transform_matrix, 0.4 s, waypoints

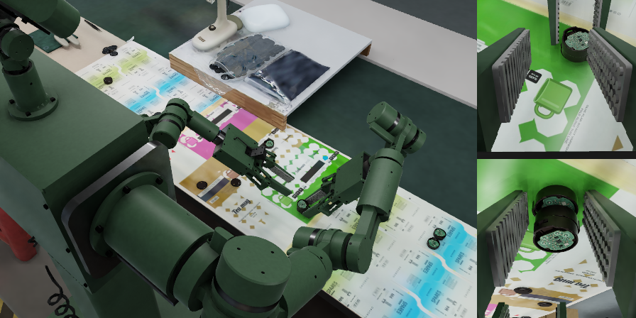R 477 -243 22, -25 48 -84, -88 -47 -1, 36. L 461 -174 74, 38 -70 -60, -88 -47 0, 37. Camera -212 -578 1022, 52 43 -74, 65 -76 0
right matrix: 0.395 -0.884 -0.248 0.477 -0.743 -0.467 0.480 -0.243 -0.540 -0.005 -0.841 0.022; gripper: 0.036
left matrix: 0.284 -0.882 0.377 0.461 -0.534 -0.472 -0.702 -0.174 0.796 -0.002 -0.605 0.074; gripper: 0.037

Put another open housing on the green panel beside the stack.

right matrix: 0.598 -0.776 -0.201 0.484 -0.674 -0.622 0.399 -0.210 -0.435 -0.103 -0.895 0.059; gripper: 0.038
left matrix: 0.363 -0.860 0.358 0.458 -0.600 -0.510 -0.617 -0.051 0.713 0.009 -0.701 0.085; gripper: 0.038
